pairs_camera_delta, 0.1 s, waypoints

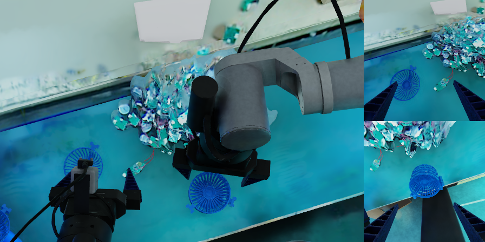R 64 109 857, -6 43 90, 99 14 0, 103. L -159 100 905, 3 -62 79, 100 4 -1, 103. Camera 1024, 0 -20 -98

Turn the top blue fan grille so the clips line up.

R: position x=-6 y=+7 z=+11 rotation rx=-1.0 ry=+2.0 rz=+3.1 grip=+1 | L: position x=-44 y=+20 z=+22 rotation rx=+2.2 ry=-2.3 rz=-13.0 grip=+1
